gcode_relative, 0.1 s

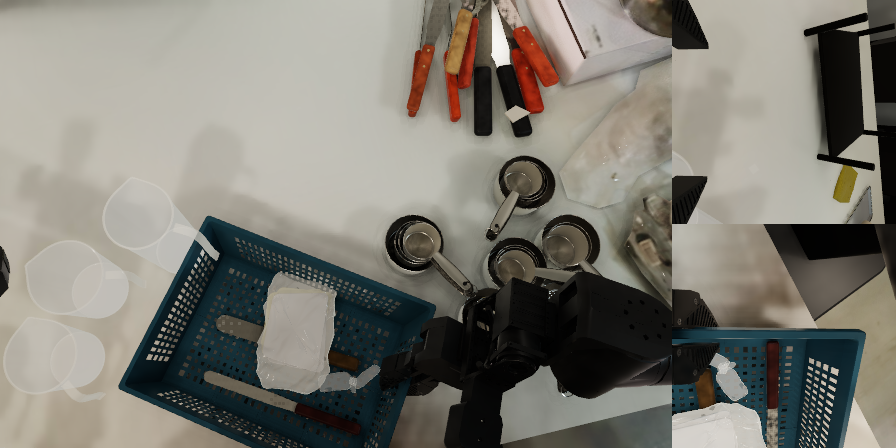R 183 -33 55, -12 45 -89, 58 75 30, 11. L 478 446 192, 73 -31 -60, -37 -93 3, 108. Camera 206 44 866, 26 -7 -96, -24 -97 0

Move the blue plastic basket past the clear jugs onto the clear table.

T1 G91 G1 X0.5 Y-0.3 Z3.6 A1.3 B2.0 C0.1 S0.0
